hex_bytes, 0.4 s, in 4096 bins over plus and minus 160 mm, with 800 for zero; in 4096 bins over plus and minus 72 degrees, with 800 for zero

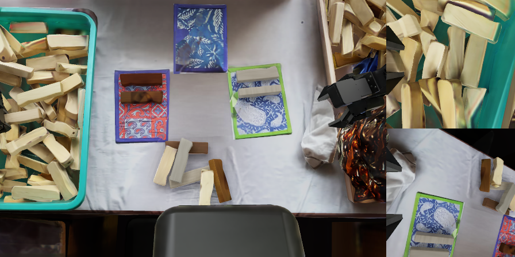R 310 977 226, -41 90 -15, -34 1 94, 55. L -465 1055 219, -7 100 -6, -27 4 96, 29. Camera 1171, 0 98 19, 100 0 0

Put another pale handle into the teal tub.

8008008008008008007AD7F57FF8BC807802802998
